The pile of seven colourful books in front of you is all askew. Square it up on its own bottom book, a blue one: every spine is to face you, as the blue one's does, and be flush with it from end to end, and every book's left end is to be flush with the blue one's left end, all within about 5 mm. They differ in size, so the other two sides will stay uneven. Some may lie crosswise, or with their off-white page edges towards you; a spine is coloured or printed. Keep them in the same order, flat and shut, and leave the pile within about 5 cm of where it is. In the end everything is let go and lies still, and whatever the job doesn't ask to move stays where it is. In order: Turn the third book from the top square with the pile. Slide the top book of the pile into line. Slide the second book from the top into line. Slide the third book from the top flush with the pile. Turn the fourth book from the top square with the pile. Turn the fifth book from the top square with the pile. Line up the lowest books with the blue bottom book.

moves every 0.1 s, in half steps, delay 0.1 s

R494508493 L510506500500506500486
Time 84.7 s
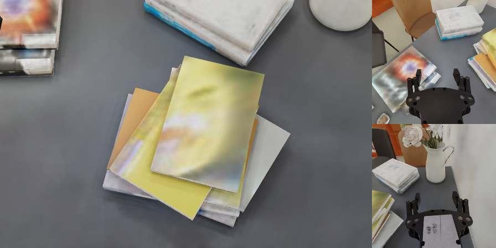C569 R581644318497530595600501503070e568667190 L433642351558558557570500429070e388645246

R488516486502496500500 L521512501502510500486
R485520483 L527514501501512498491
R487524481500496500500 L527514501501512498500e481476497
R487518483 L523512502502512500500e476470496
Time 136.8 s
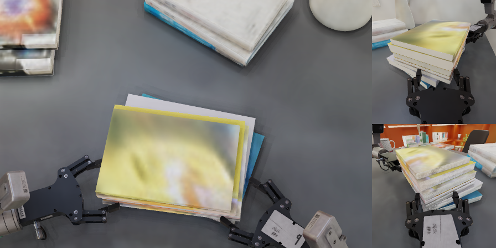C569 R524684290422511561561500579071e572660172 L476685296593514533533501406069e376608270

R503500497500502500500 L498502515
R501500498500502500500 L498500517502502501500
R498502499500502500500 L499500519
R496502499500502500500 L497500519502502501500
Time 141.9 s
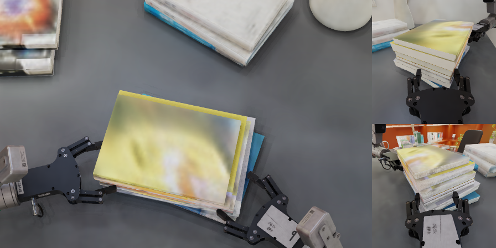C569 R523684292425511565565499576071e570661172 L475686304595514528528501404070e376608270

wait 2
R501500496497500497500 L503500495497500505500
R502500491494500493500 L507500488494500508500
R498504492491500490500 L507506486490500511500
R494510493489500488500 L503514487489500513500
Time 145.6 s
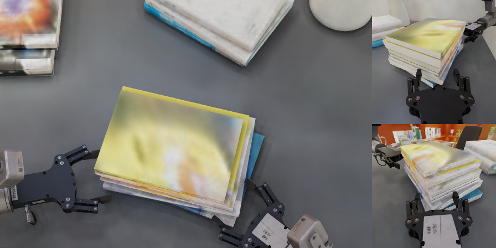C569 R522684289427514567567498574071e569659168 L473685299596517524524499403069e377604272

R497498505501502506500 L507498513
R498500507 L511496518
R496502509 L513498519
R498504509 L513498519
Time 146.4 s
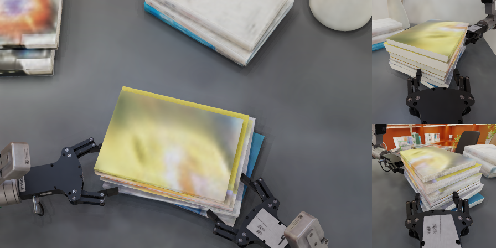C569 R520684292427510568568499573071e567661169 L476685303596515523523499403069e377608271

R496504507 L511496503
R487502499 L514494497
R477500491 L516492490
R475500484 L515492478
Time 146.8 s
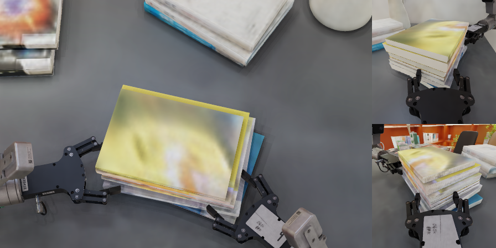C569 R520684293429511569569499572071e567661170 L477686303596515524524500403070e377608270

R474500478500492502500 L515492467501502498500
R474500480500492502500 L513492468
R476500477499490502500 L514492464499504496500
R477500473499488502500 L512492458499502496500
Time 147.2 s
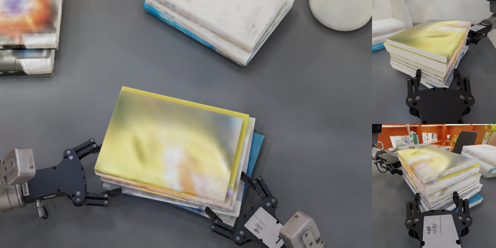C569 R519684292429511570570498572072e567661169 L477686302595515527527502404070e376608270

R478500477499488502500 L513492462497504497500
R478500479499490502500 L514492466497506497500
R478500479499490502500 L514492466497504497500
R483500484499492502500 L512492472497506497500
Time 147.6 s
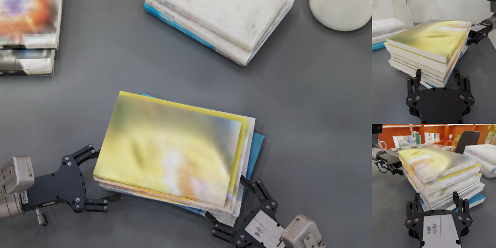C569 R519684291427511568568498573072e567660168 L477686300594515530530501405070e376608270

R487502491499492502500 L510492481499508496500
R492502494499494502500 L507494488499508496500
R495502497 L506494492500506498500
R498502499 L505494497
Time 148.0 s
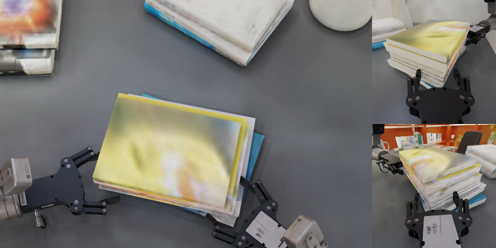C569 R519684290426510566566499575072e568661169 L476686299595515528529500404070e376607270

R500504500 L504494499
R502504501 L502496501
R507504502 L499496504
R509504502 L497496505
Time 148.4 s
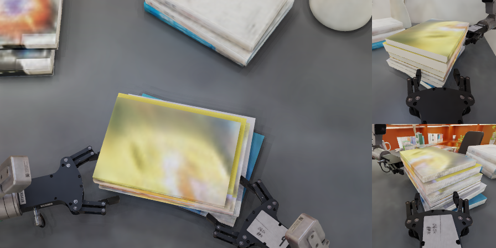C569 R519684290425510565565499576072e568661170 L476686299595515527527500404070e376607270

R511502501 L496496507
R511502501 L496496509
R509504504 L499496511
R506504507 L501496512
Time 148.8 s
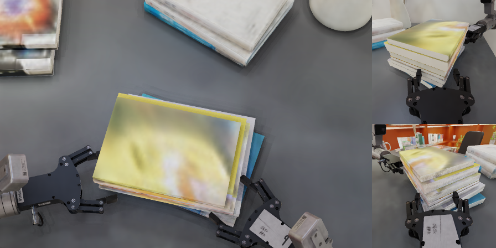C569 R520684291425510565565500576071e569661170 L475685300595515526527499404069e376607270

R504502507 L503496514
R502502508 L505496513
R502502510 L505496513
R504502507 L505496511
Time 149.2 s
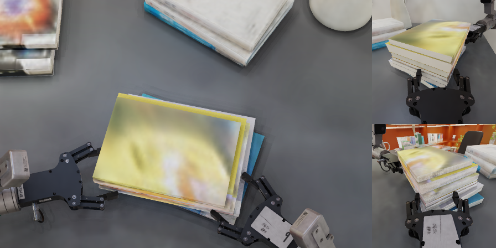C569 R521684292424510565565500576071e569661171 L476685301595515526527499404069e376607271

R503502505 L502496510
R503502503 L501496506
R503502503 L501496506e498506492
R503502503 L503496505e498506492
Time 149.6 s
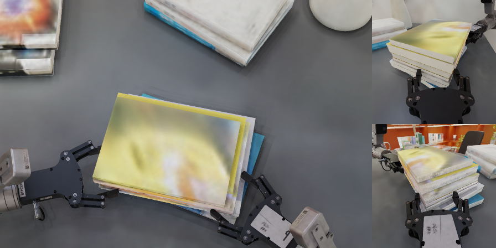C569 R521684292424510564565500576071e569661172 L476685302595515526526500404069e376607270

R503502503 L501498504
R503502503
R503502503
R503502503
